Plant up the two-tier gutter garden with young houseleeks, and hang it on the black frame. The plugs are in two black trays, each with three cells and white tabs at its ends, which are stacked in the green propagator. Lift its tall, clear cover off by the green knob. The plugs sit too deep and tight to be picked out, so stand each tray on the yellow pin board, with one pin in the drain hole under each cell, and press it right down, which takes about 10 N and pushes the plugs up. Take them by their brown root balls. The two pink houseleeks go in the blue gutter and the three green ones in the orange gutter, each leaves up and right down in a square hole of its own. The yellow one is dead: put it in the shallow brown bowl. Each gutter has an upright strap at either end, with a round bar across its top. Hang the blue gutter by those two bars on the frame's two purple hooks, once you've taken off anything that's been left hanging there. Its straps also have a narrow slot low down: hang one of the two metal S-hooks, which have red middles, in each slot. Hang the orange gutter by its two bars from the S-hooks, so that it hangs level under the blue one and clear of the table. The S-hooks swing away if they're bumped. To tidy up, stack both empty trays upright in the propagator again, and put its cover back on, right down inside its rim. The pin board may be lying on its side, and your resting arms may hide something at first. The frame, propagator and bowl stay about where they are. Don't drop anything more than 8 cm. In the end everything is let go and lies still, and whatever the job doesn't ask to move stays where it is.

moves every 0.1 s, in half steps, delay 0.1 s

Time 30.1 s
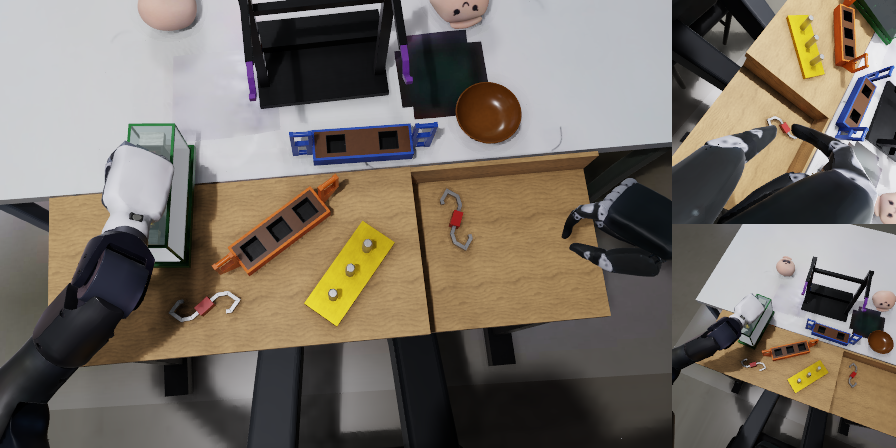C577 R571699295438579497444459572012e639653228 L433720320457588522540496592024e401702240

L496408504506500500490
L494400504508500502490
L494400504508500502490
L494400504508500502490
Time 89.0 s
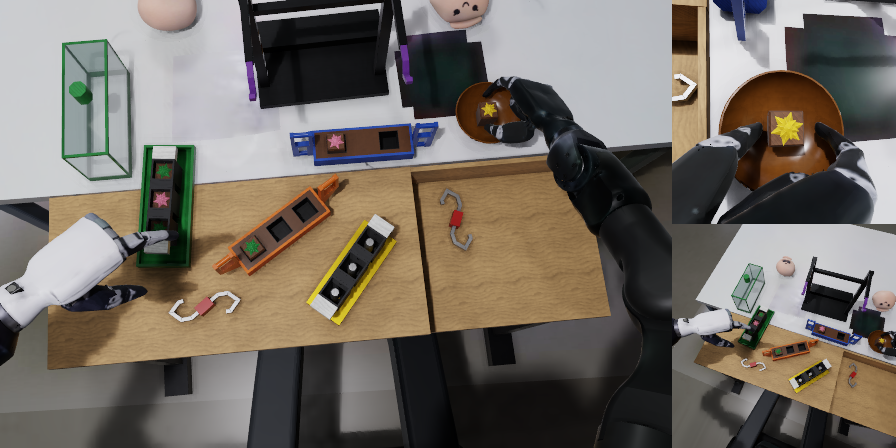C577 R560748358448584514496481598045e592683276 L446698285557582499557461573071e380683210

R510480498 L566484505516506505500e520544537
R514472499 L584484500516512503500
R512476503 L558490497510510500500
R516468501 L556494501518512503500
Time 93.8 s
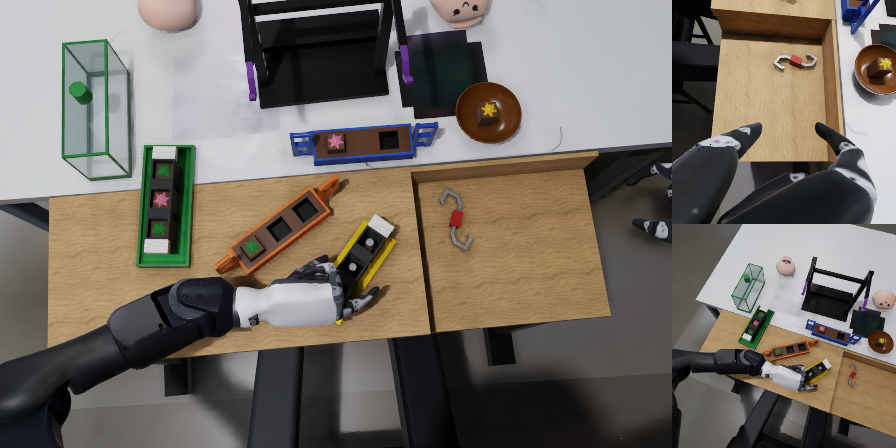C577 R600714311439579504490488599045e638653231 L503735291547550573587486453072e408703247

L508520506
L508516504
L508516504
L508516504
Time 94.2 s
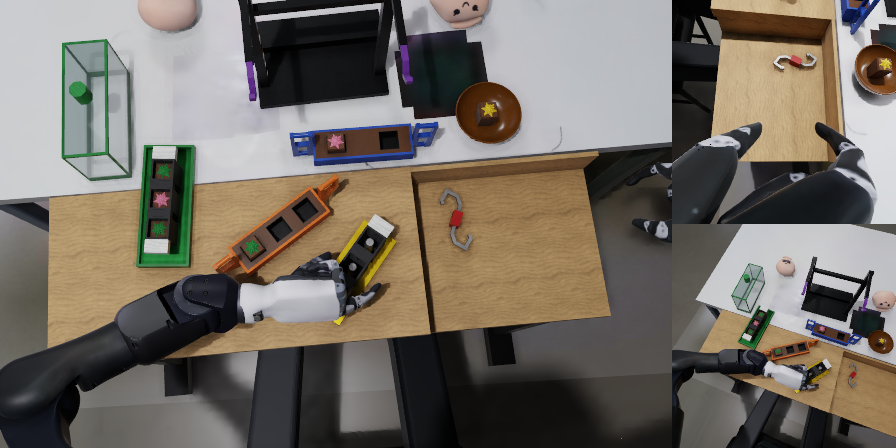C577 R600714311439579504490488599045e638653231 L504738293547550573587486453072e410705248

L506516504
L506514504
L506514506
L504510502
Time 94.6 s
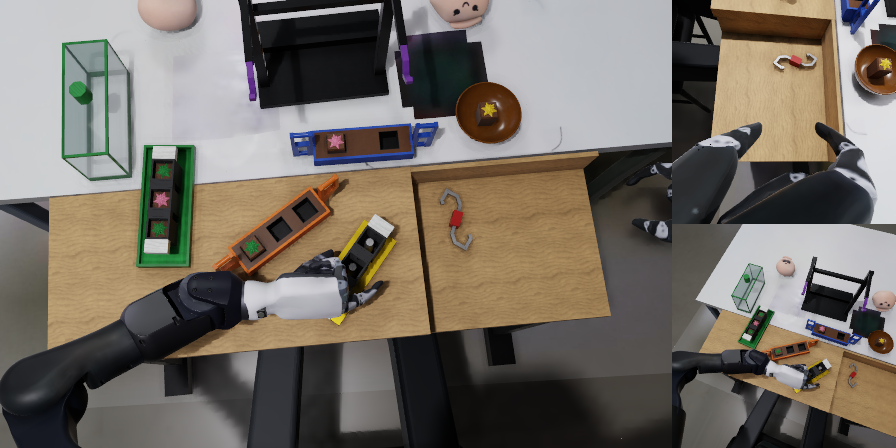C577 R600714311439579504490488599045e638653231 L505741294547550573587486453072e411706248

L504504498
hold
hold
hold
L500502500500500500460
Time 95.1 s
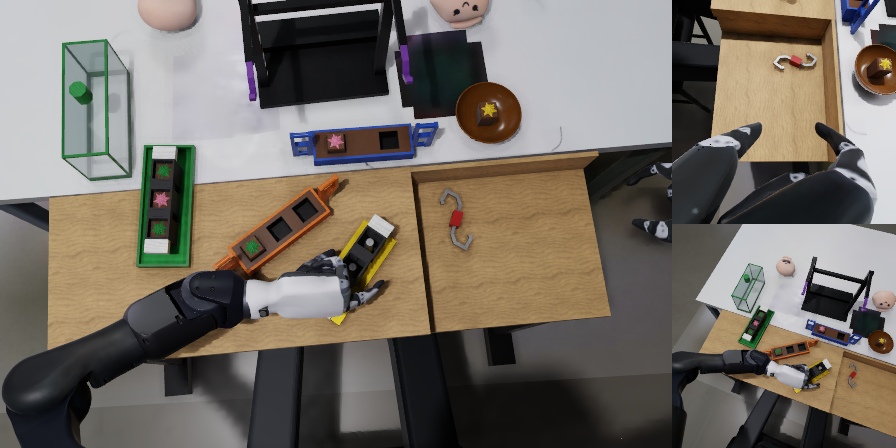C577 R600714311439579504490488599045e638653231 L505742294547550573587486453072e412707248

L500502500500500500460
L500500500500502500460
L500500500500500500466
L500502500500500500469
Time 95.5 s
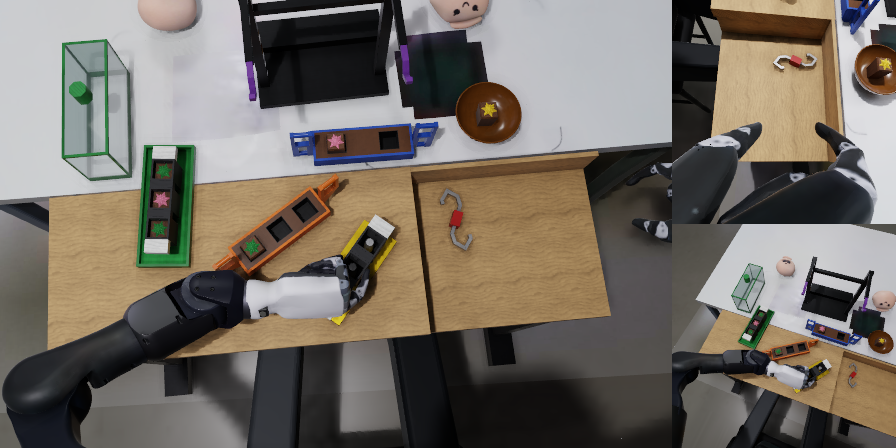C577 R600714311439579504490488599045e638653231 L505742294547550572587486453035e412707248

L500502500500500500470
L500500500500500500470
L500496502
L502490506
L500484508
L498478508
L498466506
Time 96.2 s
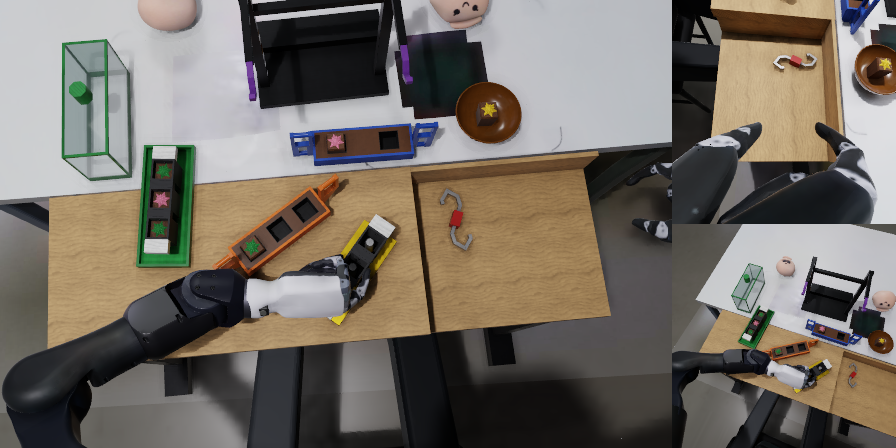C577 R600714311439579504490488599045e638653231 L506741294547551572587486453035e412706249

L498456502
L496438502
L494426500
L486436497
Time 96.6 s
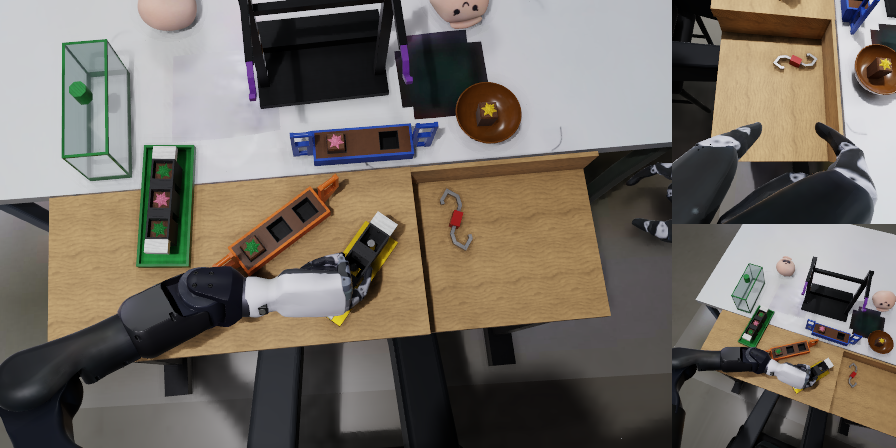C577 R600714311439579504490488599045e638653231 L506734294547551571587485453035e410703250

L478452495504498500490
L452468490502492502490
L433470481502490502490e442458463
L423474480502488502490e436456455
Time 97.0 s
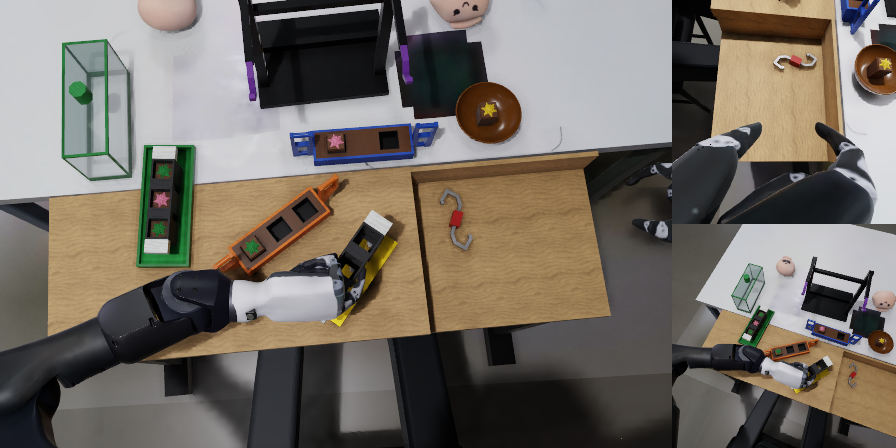C577 R600714311439579504490488599045e638653231 L503726292547550572587485453035e406698249

L419476480502486502490
L419476478500486502490
L417476478500486502490
L442486489500488502490
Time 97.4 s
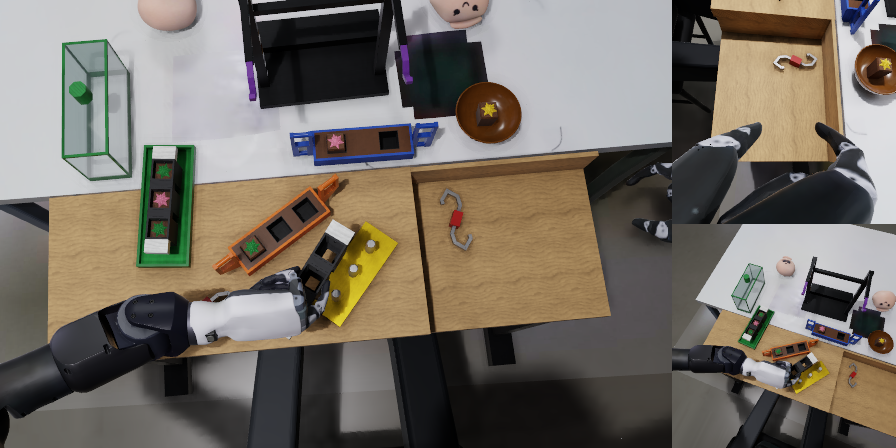C577 R600714311439579504490488599045e638653231 L491721286543550575590486458035e395691240

L441488487500488502490
L433482481500488500490
L421478478500486500490
L443486487500490502490
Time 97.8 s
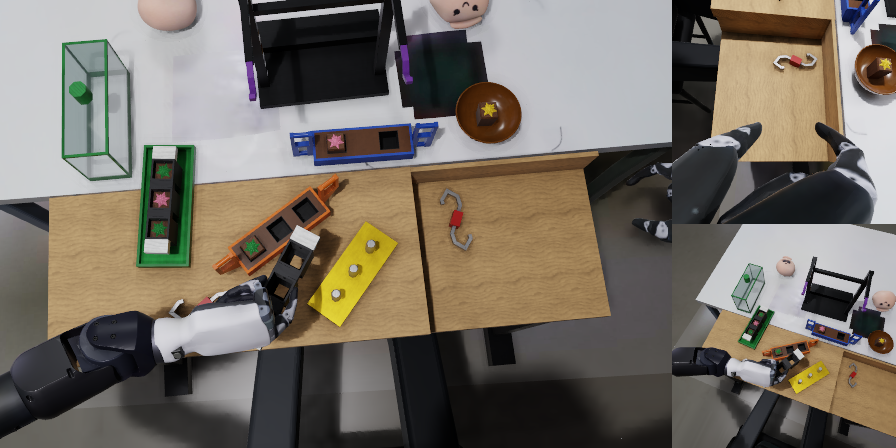C577 R600714311439579504490488599045e638653231 L479717283537550578593486465035e387685231

L440490491500488502490
L432486491500484500490
L418486490500482500490
L442492493498488502490
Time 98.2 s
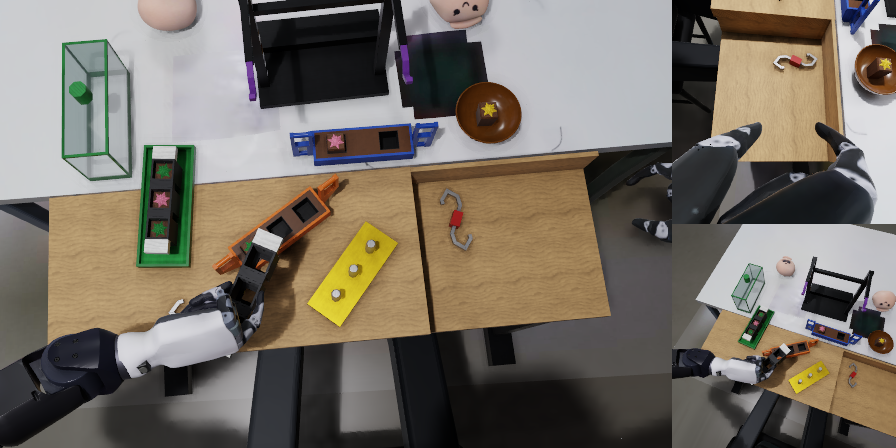C577 R600714311439579504490488599045e638653231 L468715281531550581595486473035e382679222

L440498499498486504490
L430496505500482502490
L416494506500478500490e485474445
L440498505500484502490e490486459
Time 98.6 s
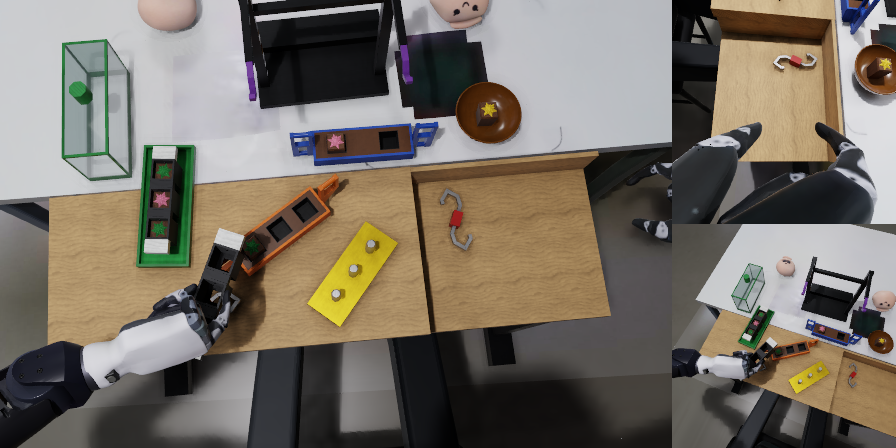C577 R600714311439579504490488599045e638653231 L458714280524550583597486480035e379675215

L440506501498484502490
L430506503498482500490
L415500510500478502490
L442500505500486504490
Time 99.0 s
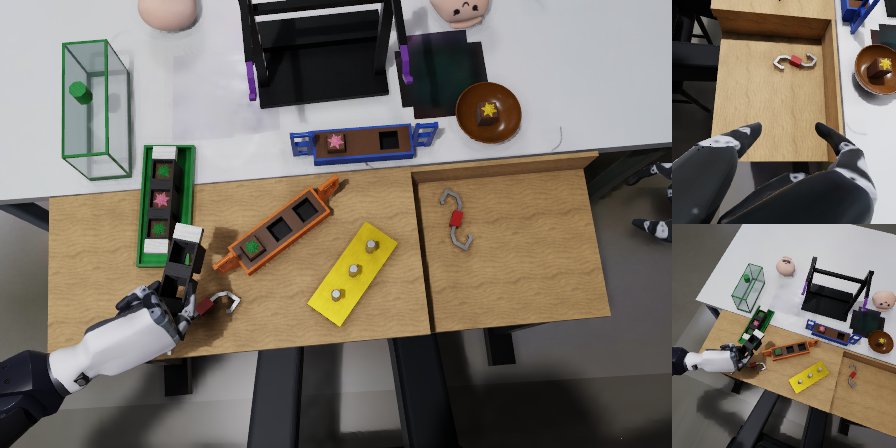C577 R600714311439579504490488599045e638653231 L445714282513550586599485493035e377671207

L444498505500486502490
L436494509500482500490e496490468
L419496512500478502490e496488464
L446510497496486502490
